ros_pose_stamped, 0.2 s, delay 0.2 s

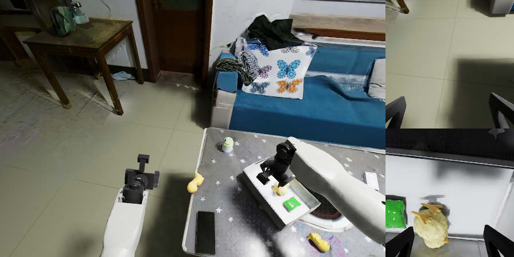R 575 -281 109, -1 -1 -100, 84 54 -1, 73. L 596 275 116, 77 7 -64, -3 -99 -15, 89. Base. Camera 158 61 856, 69 1 -72, 1 -100 0
right_pose: {position: {x: 0.5749, y: -0.2807, z: 0.1086}, orientation: {x: -0.479, y: -0.878, z: 0.006, w: 0.003}}
right_gripper: {position: 0.0727}
left_pose: {position: {x: 0.5958, y: 0.2753, z: 0.1155}, orientation: {x: -0.903, y: 0.045, z: -0.422, w: 0.060}}
left_gripper: {position: 0.0891}
base: {forward: 0.0000, left: 0.0000, turn_left: 0.000}

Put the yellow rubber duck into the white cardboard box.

right_pose: {position: {x: 0.5811, y: -0.2227, z: 0.1112}, orientation: {x: -0.444, y: -0.896, z: 0.001, w: 0.001}}
right_gripper: {position: 0.0737}
left_pose: {position: {x: 0.5959, y: 0.2753, z: 0.1157}, orientation: {x: -0.903, y: 0.045, z: -0.423, w: 0.060}}
left_gripper: {position: 0.0898}
base: {forward: -0.0001, left: 0.0000, turn_left: 0.001}
